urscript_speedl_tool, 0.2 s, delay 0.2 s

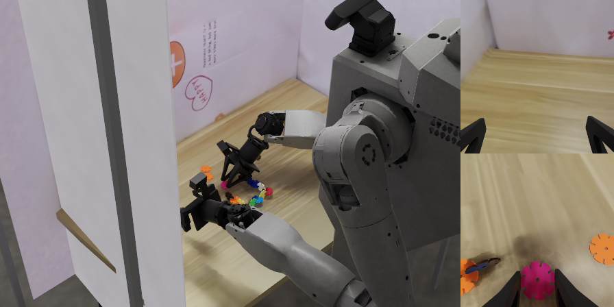R -9 1514 1635, -60 73 -33, -42 7 91, 30. L -123 1407 1433, -72 32 62, 65 0 76, 89. Camera 1542, 0 65 76, 100 0 0

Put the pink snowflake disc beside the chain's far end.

speedl(in_tool([-0.010, -0.003, 0.014, -0.01, -0.01, 0.00]), a=5) # right
rq_move(181) # right
speedl(in_tool([0.000, 0.000, 0.000, 0.00, 0.00, 0.00]), a=5) # left
rq_move(2) # left
